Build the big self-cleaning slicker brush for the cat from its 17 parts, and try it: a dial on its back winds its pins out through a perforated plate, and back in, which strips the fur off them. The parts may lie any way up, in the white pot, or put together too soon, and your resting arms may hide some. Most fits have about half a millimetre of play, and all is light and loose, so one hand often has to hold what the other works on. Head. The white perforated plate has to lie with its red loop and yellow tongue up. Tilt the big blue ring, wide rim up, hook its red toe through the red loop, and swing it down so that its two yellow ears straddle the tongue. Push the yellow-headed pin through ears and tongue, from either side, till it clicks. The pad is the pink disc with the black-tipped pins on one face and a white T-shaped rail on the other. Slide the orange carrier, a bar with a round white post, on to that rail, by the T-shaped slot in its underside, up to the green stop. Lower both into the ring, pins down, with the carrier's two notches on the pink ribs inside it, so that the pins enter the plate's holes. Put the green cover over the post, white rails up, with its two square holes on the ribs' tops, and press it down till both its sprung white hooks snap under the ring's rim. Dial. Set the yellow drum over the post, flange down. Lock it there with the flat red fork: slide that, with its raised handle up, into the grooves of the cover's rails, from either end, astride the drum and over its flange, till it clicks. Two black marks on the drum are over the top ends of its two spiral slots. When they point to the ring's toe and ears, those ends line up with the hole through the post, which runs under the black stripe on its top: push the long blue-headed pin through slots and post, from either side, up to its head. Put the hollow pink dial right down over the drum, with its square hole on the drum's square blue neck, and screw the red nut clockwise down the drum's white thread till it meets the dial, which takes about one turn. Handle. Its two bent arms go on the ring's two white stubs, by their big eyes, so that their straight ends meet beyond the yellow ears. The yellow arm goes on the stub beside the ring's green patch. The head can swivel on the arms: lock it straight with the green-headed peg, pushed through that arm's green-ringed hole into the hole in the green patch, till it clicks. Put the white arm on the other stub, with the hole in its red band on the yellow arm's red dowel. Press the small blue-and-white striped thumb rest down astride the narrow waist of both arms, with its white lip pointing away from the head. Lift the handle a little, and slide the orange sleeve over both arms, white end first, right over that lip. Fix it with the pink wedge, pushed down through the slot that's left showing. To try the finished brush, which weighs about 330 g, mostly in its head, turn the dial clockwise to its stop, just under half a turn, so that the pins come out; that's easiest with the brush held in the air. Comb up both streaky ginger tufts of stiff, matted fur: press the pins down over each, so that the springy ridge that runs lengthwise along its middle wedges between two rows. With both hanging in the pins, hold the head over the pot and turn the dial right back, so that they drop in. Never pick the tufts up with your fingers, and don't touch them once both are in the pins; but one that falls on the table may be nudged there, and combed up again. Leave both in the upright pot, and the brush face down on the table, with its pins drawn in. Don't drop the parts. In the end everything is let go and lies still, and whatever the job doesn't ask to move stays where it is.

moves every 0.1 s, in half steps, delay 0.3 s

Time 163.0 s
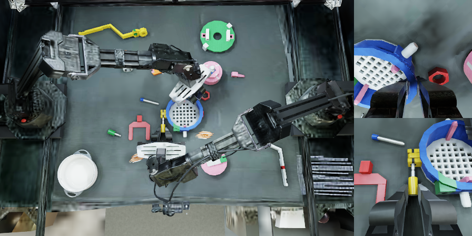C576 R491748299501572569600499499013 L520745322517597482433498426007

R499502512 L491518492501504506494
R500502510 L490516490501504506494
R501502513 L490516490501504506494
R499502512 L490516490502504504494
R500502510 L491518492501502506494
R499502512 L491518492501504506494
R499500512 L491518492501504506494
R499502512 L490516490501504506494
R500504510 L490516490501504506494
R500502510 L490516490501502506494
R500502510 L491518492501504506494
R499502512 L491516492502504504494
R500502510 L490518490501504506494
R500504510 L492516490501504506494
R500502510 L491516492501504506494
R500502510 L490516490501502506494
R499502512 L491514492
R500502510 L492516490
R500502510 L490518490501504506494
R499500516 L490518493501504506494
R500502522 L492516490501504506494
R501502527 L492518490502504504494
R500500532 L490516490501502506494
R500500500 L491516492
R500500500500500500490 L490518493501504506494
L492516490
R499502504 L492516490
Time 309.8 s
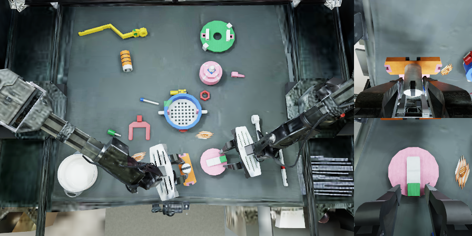C576 R540741273452587488476500597035 L510728265551585514528499404029

R513524509505500493500
R514524507505500493500
R514524507503500492500
R514526507503500492500
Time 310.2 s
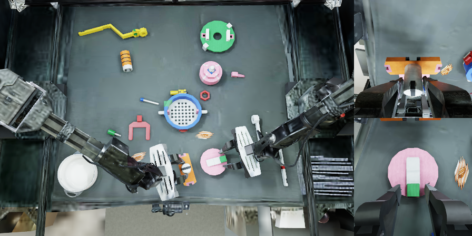C576 R540741273452587488476500597035 L510728265551585514528499404029

R513524509505500493500
R513524509505500493500
R514524507505500493500
R514524507505500493500
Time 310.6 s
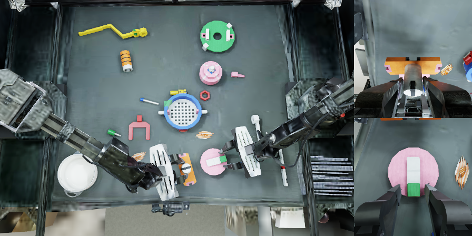C576 R540741273452587488475500597035 L510728265551585514528499404029

R513524509503500492500
R516526509503500492500
R514524507505500493500
R513524509505500493500
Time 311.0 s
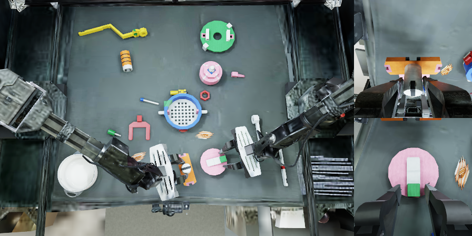C576 R540741273452587488475500597035 L510728265551585514528499404029

R515524510505500493500
R520528514504502491500
R523528516505500489500
R521528515504500491500
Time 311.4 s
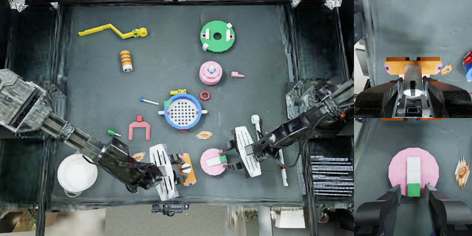C576 R540741273452587487475500597035 L510728265551585514528499404029

R517524514505502493500
R514522512505502493500
R512522508505500493500
R510520507505500493500
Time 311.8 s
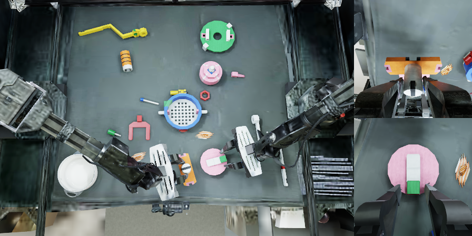C576 R541742273453587488475500597035 L510728265551585514528499404029

R512520508505500493500
R510520507503500495500
R510520507503500495500
R510520507502500494500
